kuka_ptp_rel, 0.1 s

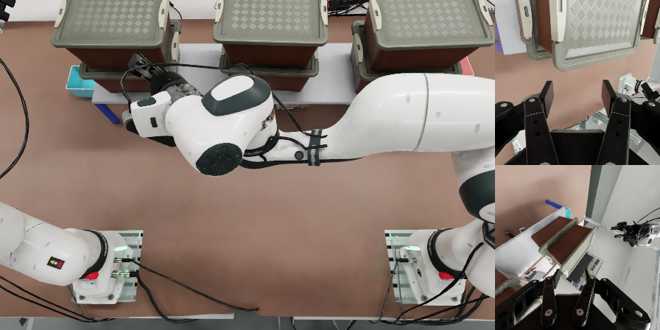R joints 49 29 30 -79 -89 135 -32, 382 259 488, 78 51 -37, 0 59 81, 56. L joints -20 8 53 -85 -43 69 25, 516 594 525, -1 -65 -76, 0 -76 65, 56. Camera -43 32 1036, 32 2 -95, 0 -100 -3

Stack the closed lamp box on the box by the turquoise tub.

R: PTP_REL {A1 0.05, A2 -0.03, A3 -0.09, A4 -0.02, A5 0.05, A6 0.04, A7 -0.01}
R: GRIP(56.3)
L: PTP_REL {A1 -0.02, A2 -0.03, A3 0.01, A4 -0.05, A5 0.02, A6 0.04, A7 0.00}
L: GRIP(56.4)
